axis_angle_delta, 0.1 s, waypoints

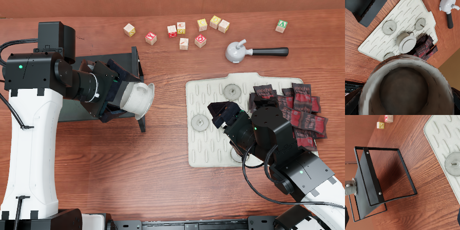R 261 -70 217, 63 52 -58, -33 -50 -80, 100. L 299 147 310, 19 -61 -77, 68 -48 55, 75. Camera 25 36 895, 35 2 -94, -3 -100 -3

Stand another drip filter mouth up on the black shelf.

right position: 2.2 -1.1 -1.8; rotation: -0.70 0.42 -0.58 21.0; gripper: 10.0
left position: 1.8 7.5 -0.8; rotation: 0.88 -0.43 -0.21 22.1; gripper: 3.4
